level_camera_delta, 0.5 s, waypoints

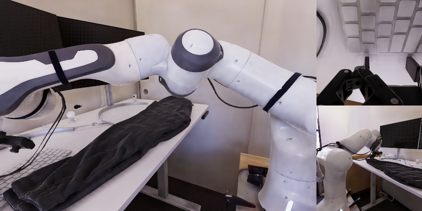R -421 285 223, -12 90 -42, 99 7 -13, 59. Camera 297, -1 25 97, 100 4 0

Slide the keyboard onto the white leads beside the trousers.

R499498540505504498501
